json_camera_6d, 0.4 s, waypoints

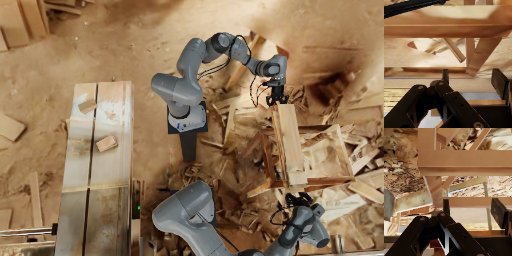R 546 -115 1598, 5 94 34, 100 -6 2, 56. L 582 361 1421, -5 -48 88, -100 5 -2, 56. Camera 1355, 0 -35 -94
{"right": {"position": [0.546, -0.115, 1.598], "rotation": [-0.043, -0.337, 0.940, 0.998, -0.064, 0.023], "gripper": 0.056}, "left": {"position": [0.582, 0.361, 1.421], "rotation": [0.034, 0.876, 0.481, -0.998, 0.052, -0.025], "gripper": 0.056}}

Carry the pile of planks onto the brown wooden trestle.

{"right": {"position": [0.548, -0.095, 1.647], "rotation": [-0.043, -0.326, 0.944, 0.998, -0.066, 0.023], "gripper": 0.056}, "left": {"position": [0.580, 0.367, 1.476], "rotation": [0.039, 0.869, 0.494, -0.998, 0.059, -0.027], "gripper": 0.056}}
